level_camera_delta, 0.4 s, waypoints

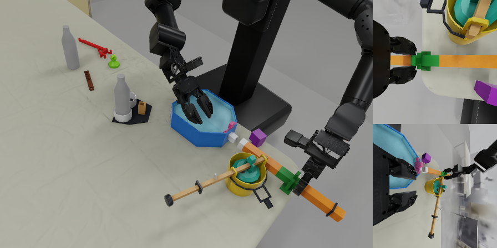R 158 704 708, 60 57 -57, -69 1 -72, 38. L 524 822 516, 4 100 -4, 67 0 74, 33. Camera 865, 9 72 69, 99 -13 0

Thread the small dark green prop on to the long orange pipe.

R498501500500500501501 L498502502500500500467
